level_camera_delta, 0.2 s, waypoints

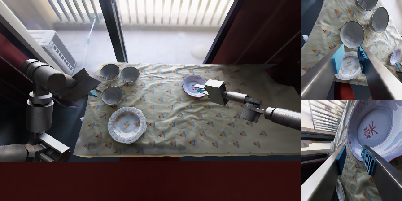R 302 682 445, -53 59 61, 52 79 -31, 30. L -262 557 338, 19 93 32, 80 -33 50, 26. Base. Head 0 62. Camera 767, 1 89 47, 100 -1 0

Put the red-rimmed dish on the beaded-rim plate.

R532498495498502507499 L500500500500500500499 B500500500 E500499
